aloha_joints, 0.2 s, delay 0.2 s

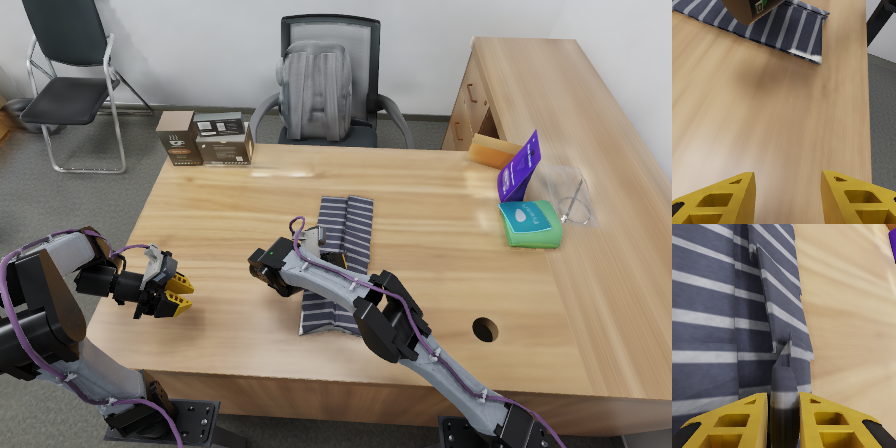R joints 59 155 137 -88 55 60, 357 -3 57, 62 -56 -55, -13 -76 63, 11. L joints 30 98 56 -83 51 115, 220 309 120, 8 -85 -52, -94 -24 24, 29. Camera -72 -22 818, 58 3 -81, 6 -100 0
[0.522, 1.716, 0.986, -1.443, 0.889, 2.011, 0.32, 1.024, 2.702, 2.398, -1.544, 0.962, 1.046, 0.12]

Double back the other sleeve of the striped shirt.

[0.522, 1.716, 0.986, -1.443, 0.889, 2.011, 0.32, 1.024, 2.702, 2.398, -1.544, 0.962, 1.046, 0.32]
